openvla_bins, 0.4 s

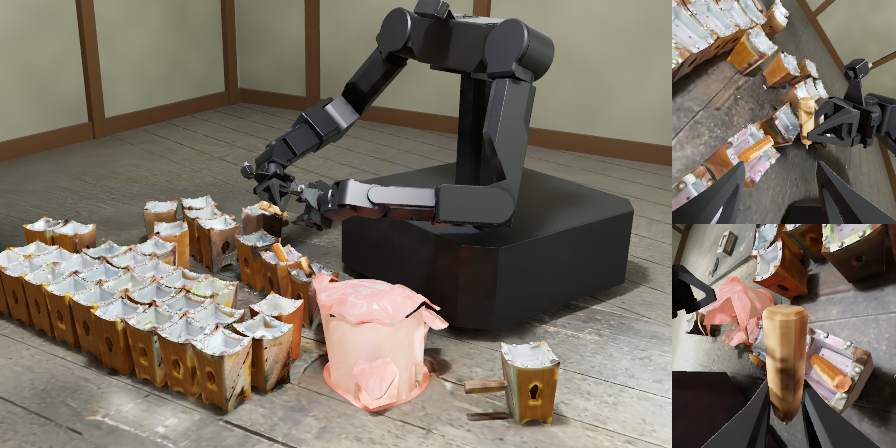R -147 -34 2038, 17 81 -56, -70 50 51, 22. L -89 -31 1901, -71 17 68, 16 -91 39, 55. Camera 916, 0 -94 -34

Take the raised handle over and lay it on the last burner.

111 134 156 162 140 140 0 149 134 106 129 128 128 142
